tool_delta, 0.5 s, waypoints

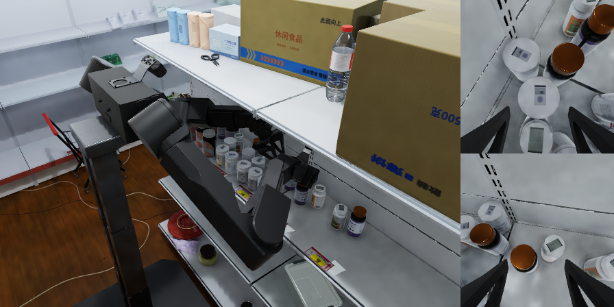R 258 722 926, 53 64 55, 72 1 -69, 65. L 188 767 1106, 54 78 -31, -48 -1 -87, 66. Camera 870, 0 56 83, 100 0 0

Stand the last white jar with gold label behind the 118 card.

R500500500500500500501 L501500531500500500499
